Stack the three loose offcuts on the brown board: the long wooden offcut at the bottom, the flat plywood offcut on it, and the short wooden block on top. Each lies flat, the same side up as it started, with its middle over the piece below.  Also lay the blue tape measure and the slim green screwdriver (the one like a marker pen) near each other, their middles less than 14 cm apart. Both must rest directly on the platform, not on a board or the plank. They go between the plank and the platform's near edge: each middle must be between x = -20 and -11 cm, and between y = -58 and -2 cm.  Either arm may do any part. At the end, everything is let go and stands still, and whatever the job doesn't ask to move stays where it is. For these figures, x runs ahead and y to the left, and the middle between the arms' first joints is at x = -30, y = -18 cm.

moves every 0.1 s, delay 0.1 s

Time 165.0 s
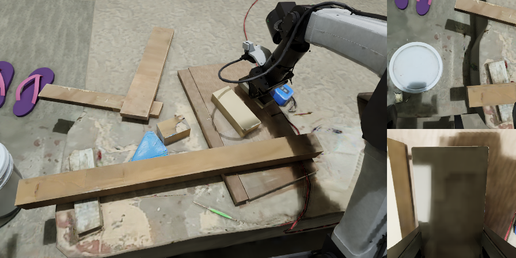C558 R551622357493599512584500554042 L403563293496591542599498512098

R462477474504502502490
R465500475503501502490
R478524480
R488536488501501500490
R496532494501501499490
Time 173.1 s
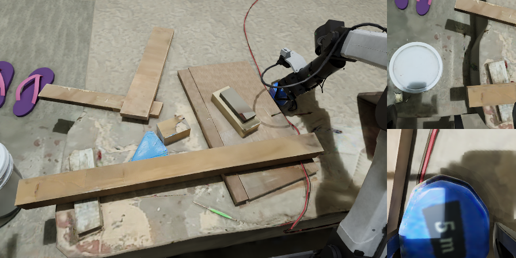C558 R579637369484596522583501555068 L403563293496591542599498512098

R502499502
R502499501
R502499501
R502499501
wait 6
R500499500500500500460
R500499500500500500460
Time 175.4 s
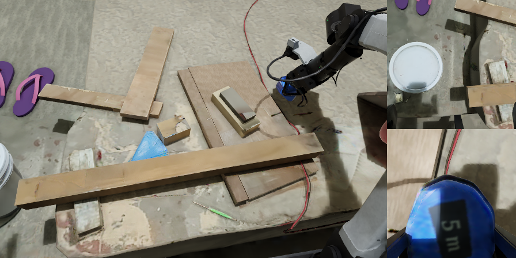C558 R576620360486596523582498558060 L403563293496591542599498512098

R448473426501495502490
R449484425
R450490425499500501490
R452490429
R452492432502503501490
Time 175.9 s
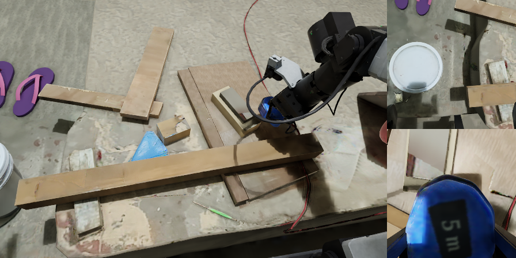C558 R553611329482596521575499566060 L403563293496591542599498512098

R453495432501504501490
R452497435502504501490
R451499437502505502490
R446502440502504503490
R441504444502504504490
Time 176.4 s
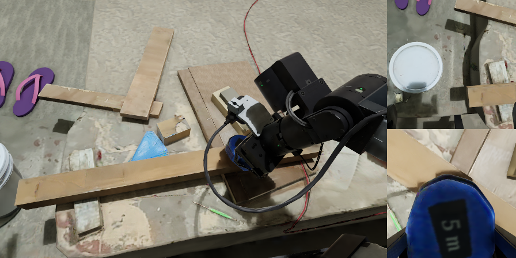C558 R530611300480596519568499573060 L403563293496591542599498512098

R432510456503503506490
R424516465504501507490
R424529480504501506490
R424533491505500507490
R441529502506501508490
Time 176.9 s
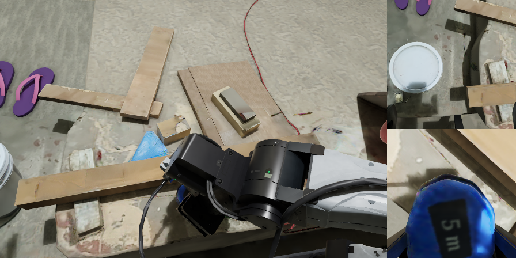C558 R504622278480597514560500580060 L403563293496591542599498512098

R456524507506501509490
R475516508506502507490
R487515506504502504490
R500513502503502500490
R507512499502502497490
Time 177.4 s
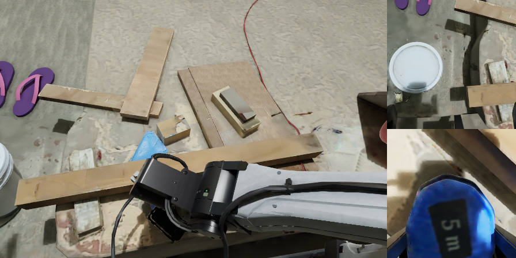C558 R493633278477596516559501581060 L403563293496591542599498512098

R506507500502501498490
R503503501
R502502501
R502502501
R502502502
R502502501
R502501501
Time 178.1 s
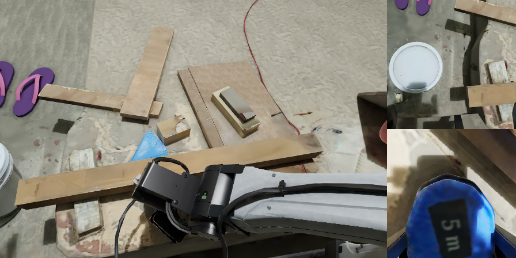C558 R494635277479596516559500580060 L403563293496591542599498512098

hold
R499499502
R499499502
hold
hold
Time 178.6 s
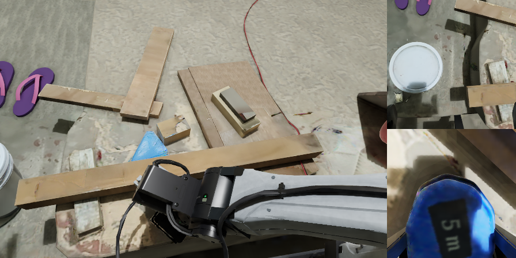C558 R494635278479596518560498580060 L403563293496591542599498512098

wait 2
R500502500
R500505500
R500505500500500500527
R500504500500500500527
R500503500499500499524
R502504499
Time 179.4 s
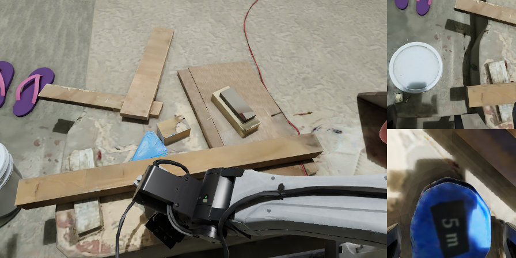C558 R494636278478596518560499580085 L403563293496591542599498512098

R503504498
R504505498
R503504498
R511491495498498494500
R519479491496495490500
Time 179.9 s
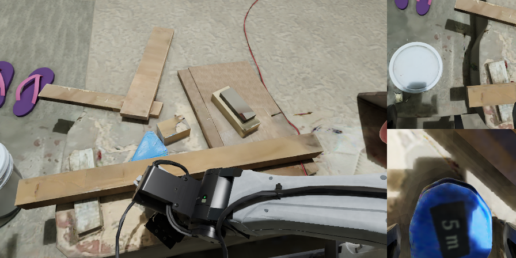C558 R494636278479596518560498580085 L403563293496591542599498512098

R518456493495484490500
R514436496494474493500
R508432511495466497500
R508440524495462498500
R510459538495458496500
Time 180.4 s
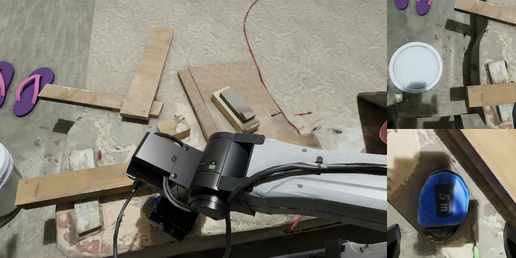C558 R496619281483598512543497590085 L403563293496591542599498512098

R509471546495455495500
R507486554494453494500
R506493557494452494500
R504501560495451495500
R501507561496450496500
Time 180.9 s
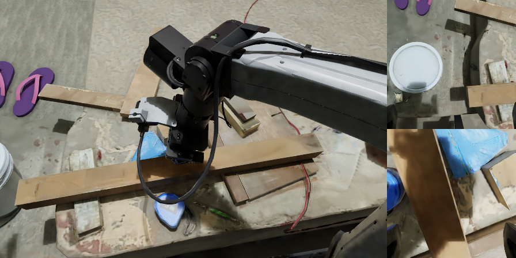C558 R498610308485599503501497600085 L403563293496591542599498512098

R498520555498454498500
R497531549498459498500
R500533524496473498500
R500529508495485499500
R501515494495492500500
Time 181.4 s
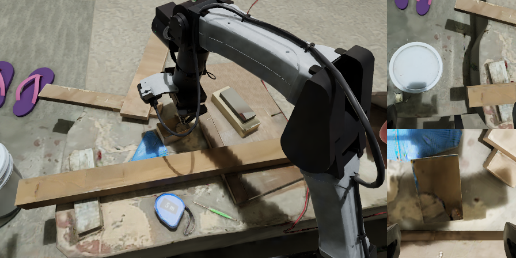C558 R498621334489599499461497592085 L403563293496591542599498512098

R499504493497495502500
R499503493497496502500
R499502492496497501500
R499500492496498502500
R499500492496498502500
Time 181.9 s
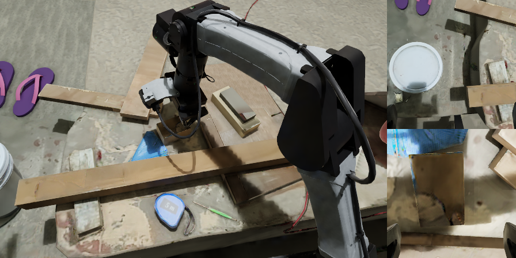C558 R498623334489599498457497590085 L403563293496591542599498512098

R499499493496498501500
R500500494497499501500
R501500495
R501500497
R501500498
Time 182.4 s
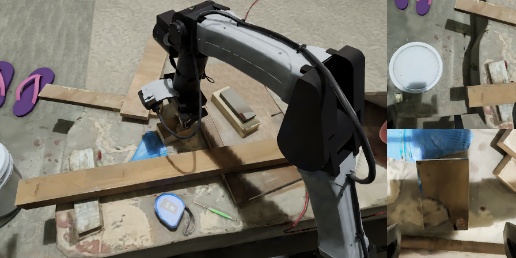C558 R497623332488599495455499589085 L403563293496591542599498512098

hold
R501498500
R501498500
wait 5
R496509502502499501500
R492519503504498503500
R492529503504498502500
R491530504505498503500
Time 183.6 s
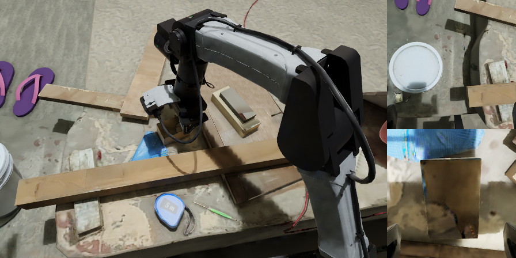C558 R498628330489599492455502589085 L403563293496591542599498512098

R491522505504498503500
R494519503503499502500
R494510504503499502500
R495507503
R494503504
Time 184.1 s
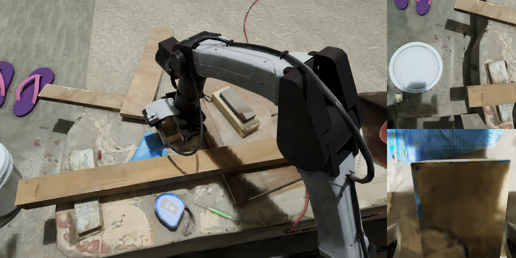C558 R499637329489599492455502589085 L403563293496591542599498512098

R495502504
R495502503
R496502502
R496502502
R498501501
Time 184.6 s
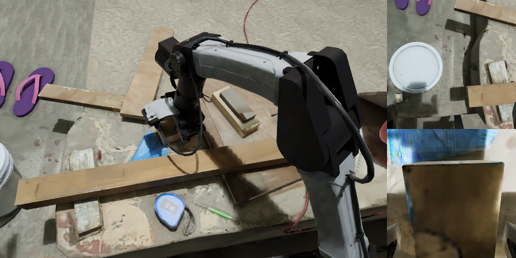C558 R498637330488599494455500589085 L403563293496591542599498512098

R499501500
hold
hold
hold
R501501500500500499460
R501501500500500499460
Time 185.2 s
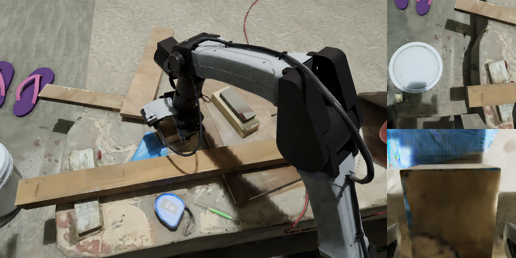C558 R497637330487599494454499589077 L403563293496591542599498512098

R500501500500500499460
R501501500500500499460
R501501500500500499460
R501501500500500499460
R503488497498504498490
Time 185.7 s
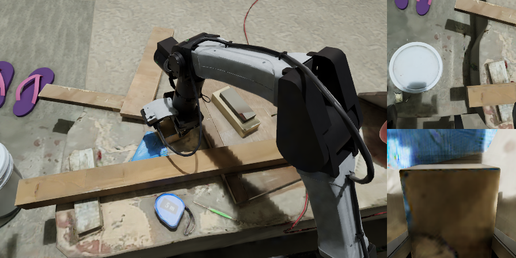C558 R497637330487599495454499589051 L403563293496591542599498512098

R506475495497507497490
R513457499497522497490
R519443505499535499490
R528436510501546500490
R534430514503552502490
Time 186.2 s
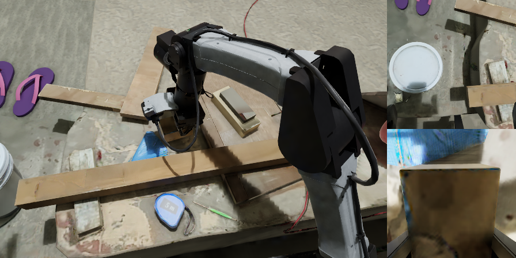C558 R499630329491599492470505595051 L403563293496591542599498512098

R541433519505554502490
R544441518504555502490
R547453518503554502490
R549461517503554502490
R552471519504553502490
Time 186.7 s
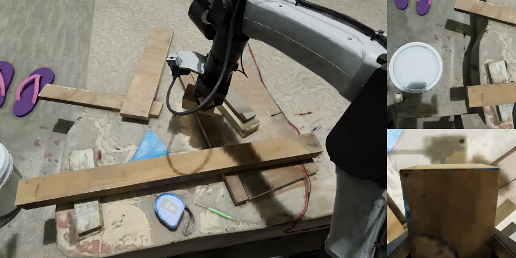C558 R514610337489599503532501595051 L403563293496591542599498512098

R554479521505552503490
R550492522506546503490
R544503523507540504490
R529513519507527503490
R516518515507517503490
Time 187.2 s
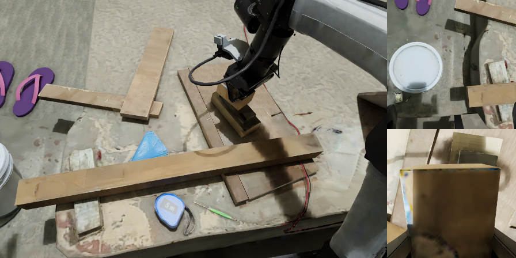C558 R534611342494600506578500563051 L403563293496591542599498512098

R507514509506509502490
R503510505505505502490
R502500507506503502490
R501496508506503502490
R501495508505503502490
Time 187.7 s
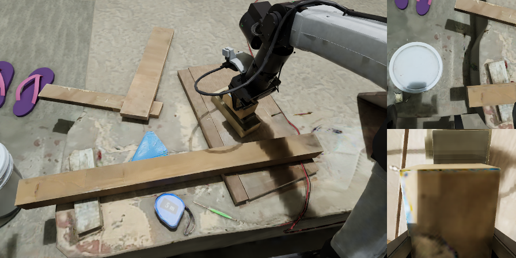C558 R538618342496600506583500556051 L403563293496591542599498512098

R501495508505503502490
R501495508505503502490
R501495508505503502490
R500495507504502502490
R499495506504501502490
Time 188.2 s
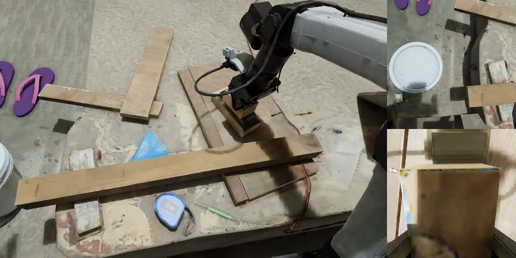C558 R537619342495600507584500555051 L403563293496591542599498512098

R499495504
R500495501
R501495499
R501496499
R501498499
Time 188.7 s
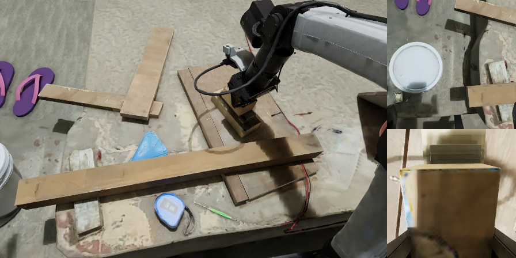C558 R537618344494599511584499554051 L403563293496591542599498512098

hold
R501501498
R501501498
R501501498
R501501498
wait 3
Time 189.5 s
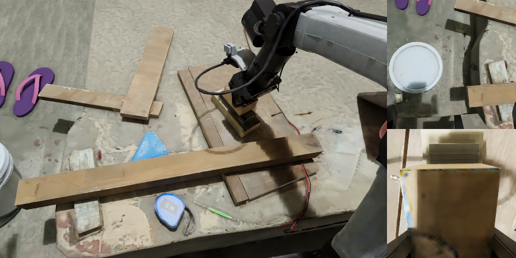C558 R537617344494599511584499554051 L403563293496591542599498512098

hold
R500504500
R500508500
R500507501500500500535
R499504503501500500535
R498501505501500500530
R498501504
R498501504
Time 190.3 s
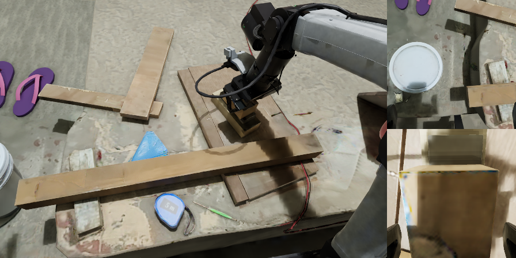C558 R538619343495599509584499554084 L403563293496591542599498512098

R498501504
R498501504
R499490500499500500500
R500479496498501499500
R504465495501504501500
R508459493503507503500
R522452484508511505500
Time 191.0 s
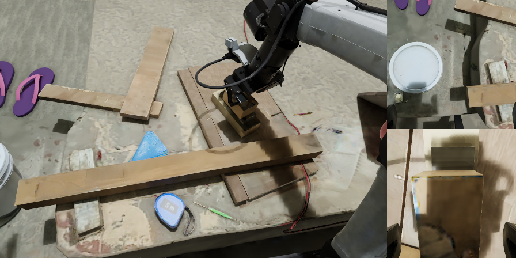C558 R537613344494599512585499553085 L403563293496591542599498512098

R533443478513515508500
R546446467516517508500
R551454461516517508500
R546468464513515507500
R539477470511513506500
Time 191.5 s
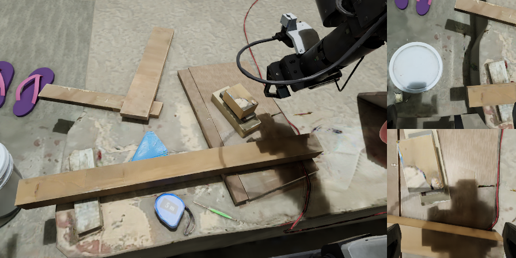C558 R554591333491594532594497535085 L403563293496591542599498512098

R527487479508510504500
R520493484506507504500
R509499493503504503500
R502502498501501503500
R498504502
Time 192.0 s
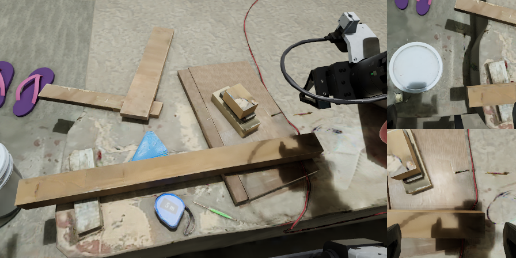C558 R566584325493590543597497522085 L403563293496591542599498512098

R497504502
R497504502
R497504502
R498505502
R498504501
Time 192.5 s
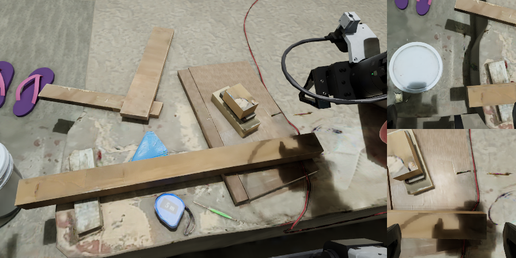C558 R566584325492590543597498523085 L403563293496591542599498512098

R499502501
hold
hold
hold
hold
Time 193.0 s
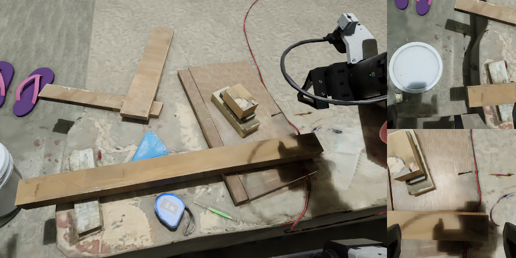C558 R565584325491590543597499523085 L403563293496591542599498512098

hold
hold
hold
hold
hold
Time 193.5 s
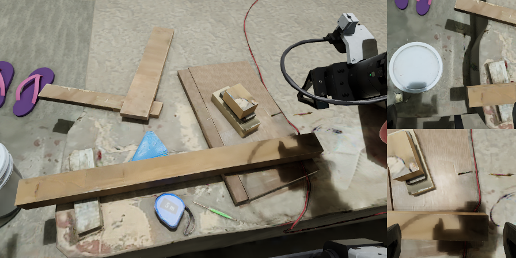C558 R565584325491590543597499523085 L403563293496591542599498512098

hold
hold
hold
hold
hold
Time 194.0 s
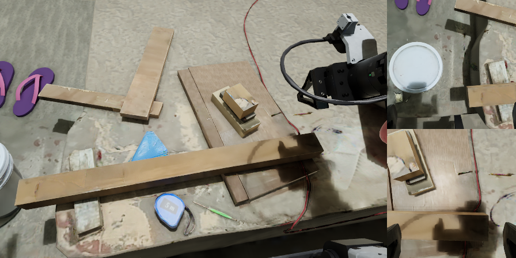C558 R565584325491590543597499523085 L403563293496591542599498512098

done
